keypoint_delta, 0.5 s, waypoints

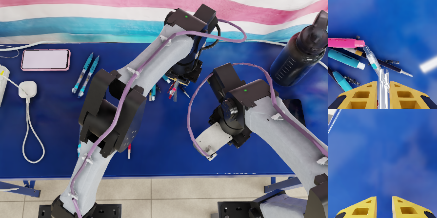R 165 784 208, 0 100 0, -67 0 74, 12. L 52 793 368, -1 100 1, 91 1 -42, 8. Camera 847, 1 94 33, 100 -1 0

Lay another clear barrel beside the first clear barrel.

R496501503506500493495500508 L425494456498499523511499512
